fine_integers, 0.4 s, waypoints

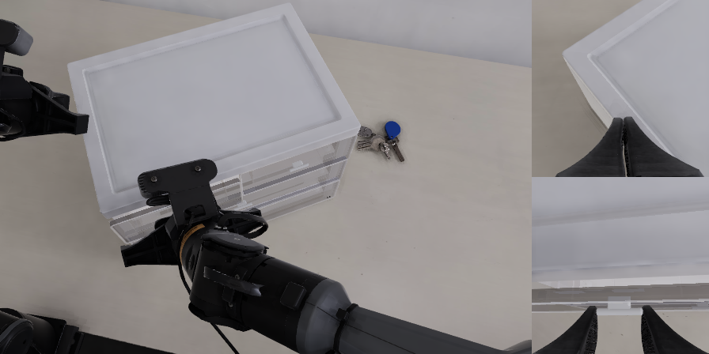R 182 97 178, 42 44 -79, 54 -82 -17, 28. L 266 263 282, 64 -7 -77, -10 -99 1, 0. Camera 12 -49 708, 44 9 -89, 21 -98 0
18209,9707,17780,-25970,-6929,-7894,2849,26613,26347,28239,29076,-1410,10543,0

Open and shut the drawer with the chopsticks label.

19534,10706,17667,-25876,-6943,-8097,1668,26618,26350,28231,29075,-1413,10530,0
